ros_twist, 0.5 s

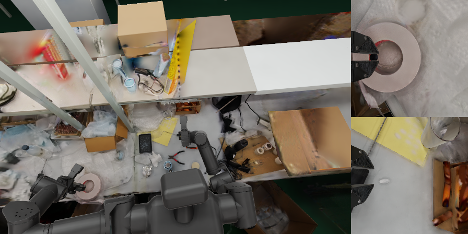R 474 -68 72, 43 -1 -90, -3 -100 0, 27. L 172 607 99, 4 -2 -100, -50 -86 0, 14. Camera 51 12 1289, 42 -2 -91, -9 -100 -2

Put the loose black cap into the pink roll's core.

right_twist: {linear: {x: 0.000, y: 0.002, z: 0.000}, angular: {x: 0.00, y: 0.01, z: 0.00}}
right_gripper: {position: 0.027}
left_twist: {linear: {x: -0.001, y: 0.002, z: -0.002}, angular: {x: 0.00, y: 0.00, z: 0.00}}
left_gripper: {position: 0.006}
